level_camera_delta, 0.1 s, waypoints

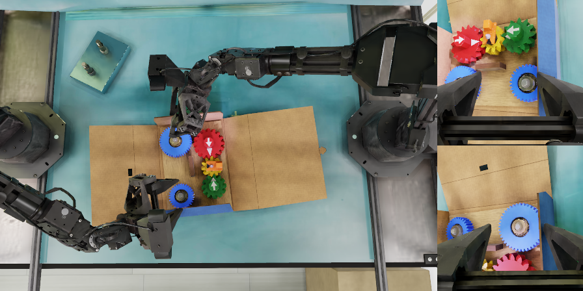R -102 713 184, -54 76 -38, -6 41 91, 62. L -96 709 8, 61 71 36, 10 38 -92, 64. Camera 823, 0 98 18, 100 0 0

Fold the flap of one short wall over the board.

R500500500501501500499 L499506502500502500500
